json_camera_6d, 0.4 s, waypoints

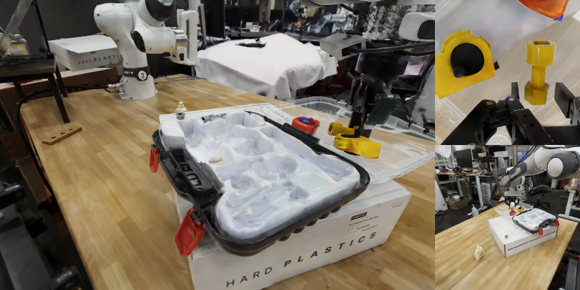R 294 -33 458, 0 87 50, 17 -49 85, 42. Camera 330, 0 -87 -50
{"arm": {"position": [0.294, -0.033, 0.458], "rotation": [-0.985, -0.084, 0.153, 0.174, -0.489, 0.855], "gripper": 0.042}}

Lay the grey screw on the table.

{"arm": {"position": [0.263, -0.089, 0.423], "rotation": [-0.969, -0.122, 0.217, 0.249, -0.479, 0.842], "gripper": 0.042}}
